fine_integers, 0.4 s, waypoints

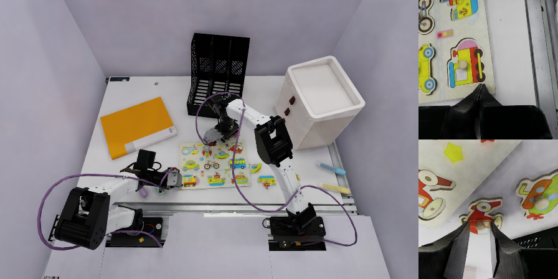R 412 -77 17, -1 -1 -100, 75 66 -1, 25. L 162 142 25, 4 -85 -52, -99 4 -14, 0. Camera -169 9 957, 51 2 -86, 0 -100 -2
41247,-7732,1679,-12998,-28576,145,2517,16211,14196,2500,15331,-17249,10004,0

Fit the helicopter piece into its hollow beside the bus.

41378,-7817,1611,-13030,-28654,71,0,16006,15035,1462,16036,-17376,9464,0
